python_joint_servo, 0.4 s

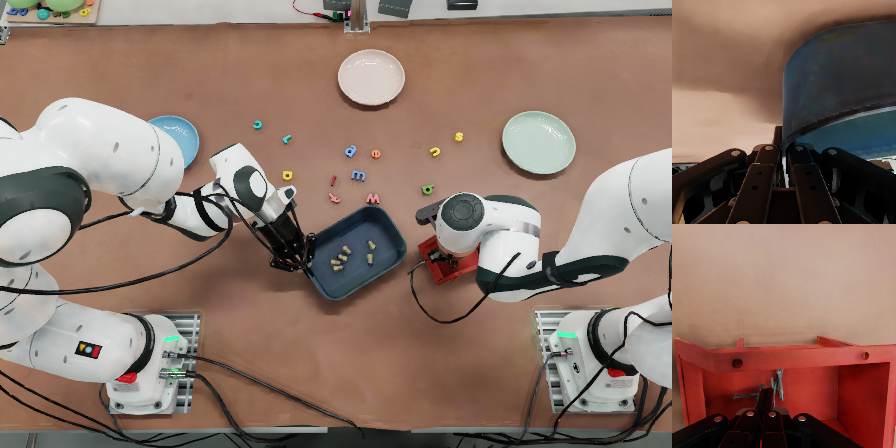R joints 28 6 29 -154 -23 148 58, 208 -222 39, 5 -21 -98, 33 -92 21, 2. L joints -14 17 -29 -145 -60 133 -17, 164 140 58, -60 -45 -66, 49 -86 14, 5. Camera -50 57 1034, 33 1 -94, -1 -100 -2
right.servo_j([0.486, 0.104, 0.513, -2.679, -0.399, 2.583, 1.017])
right.gripper.move(0.002)
left.servo_j([-0.250, 0.302, -0.514, -2.537, -1.052, 2.313, -0.304])
left.gripper.move(0.005)

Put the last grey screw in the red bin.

right.servo_j([0.490, 0.129, 0.493, -2.681, -0.459, 2.610, 1.066])
right.gripper.move(0.000)
left.gripper.move(0.000)
